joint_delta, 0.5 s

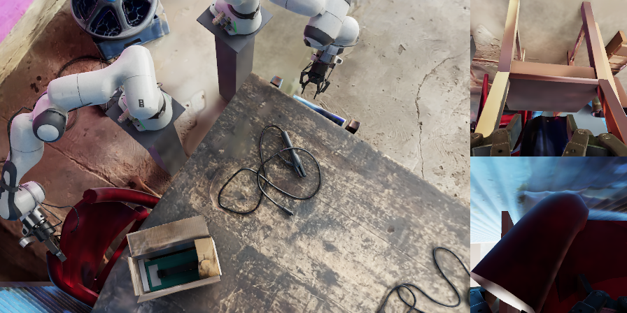R joints 50 -87 -144 -75 41 119 -51, 117 -926 -80, 97 -15 -21, -20 3 -98, 88. L joints 10 82 17 -104 -97 111 4, 372 311 -286, 24 -74 -62, 95 31 0, 57. Camera 671 -555 2015, -15 18 -97, 75 66 0

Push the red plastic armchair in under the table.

R511510499452514536472500 L500500500500500500500499
